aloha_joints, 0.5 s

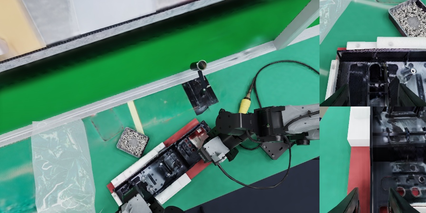R joints 50 75 22 3 -27 -27, 130 -40 46, 2 72 -69, 100 -5 -2, 31. L joints -62 47 20 -35 -38 -50, 178 198 77, 72 -3 -69, -4 -100 0, 50. Camera 206 82 760, 19 -16 -97, -65 -76 0
[-1.080, 0.826, 0.350, -0.612, -0.671, -0.872, 0.51, 0.866, 1.314, 0.384, 0.045, -0.467, -0.479, 0.32]

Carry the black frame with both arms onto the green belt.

[-1.013, 0.864, 0.314, -0.494, -0.602, -0.781, 0.51, 0.898, 1.405, 0.384, 0.149, -0.439, -0.439, 0.32]
